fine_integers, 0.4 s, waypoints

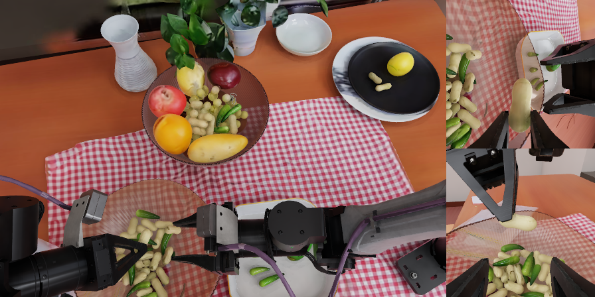R 229 43 153, 44 89 -15, 89 -45 -2, 48. L 245 111 167, -2 -75 -66, -35 -61 71, 16. Camera 117 25 698, 38 -19 -91, -45 -89 0
22884,4273,15293,-16814,-10233,-14268,4798,24490,11084,16735,22583,-4252,1603,1648

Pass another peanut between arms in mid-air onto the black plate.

22992,4814,15935,-16590,-10063,-14593,4734,24031,10883,17236,22130,-3369,1234,1110
